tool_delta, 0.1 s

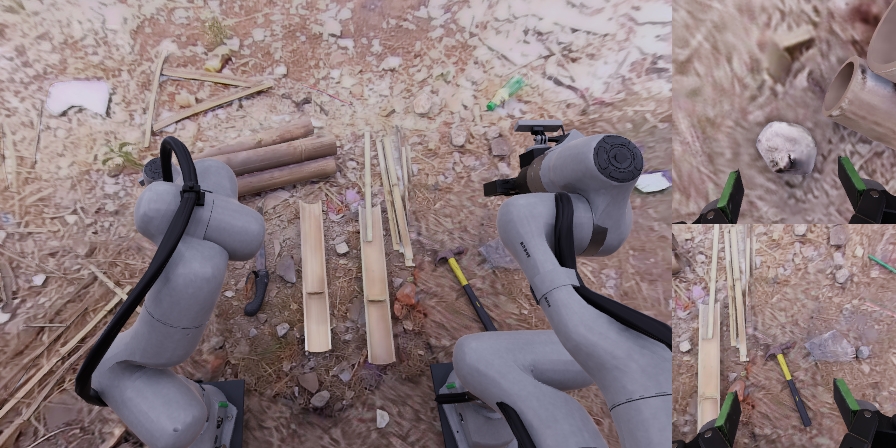R 370 732 532, -2 88 48, 100 -2 8, 88. L -522 1122 719, -20 96 19, 67 -1 74, 88. Camera 1194, -1 85 52, 100 1 0

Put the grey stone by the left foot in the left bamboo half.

L499502506508500478500
